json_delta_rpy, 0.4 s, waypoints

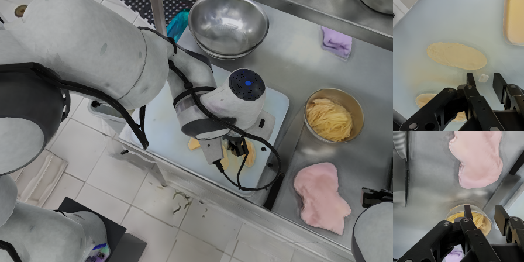R 375 -279 244, 33 13 -94, -34 94 1, 34. L 414 50 46, 0 0 -100, 66 75 0, 29. Camera 127 11 876, 31 15 -94, 44 -90 0

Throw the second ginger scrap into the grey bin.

{"right": {"rotation": {"roll": 0.0, "pitch": -0.1, "yaw": 0.1}, "grip": 0.39}, "left": {"position": {"x": 1.2, "y": -0.1, "z": -0.4}, "rotation": {"roll": 0.1, "pitch": -0.1, "yaw": 0.0}, "grip": 0.29}}
